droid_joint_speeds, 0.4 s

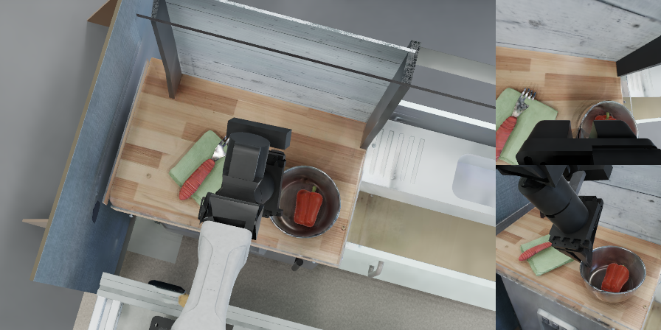R joints 2 75 39 -24 14 -5, 266 -34 36, 49 -22 -84, -1 -97 25, 4. Camera 58 -47 1422, 17 4 -98, 26 -97 0

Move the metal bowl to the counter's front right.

[-0.01, 0.01, 0.03, -0.01, -0.02, -0.01, 0.40]
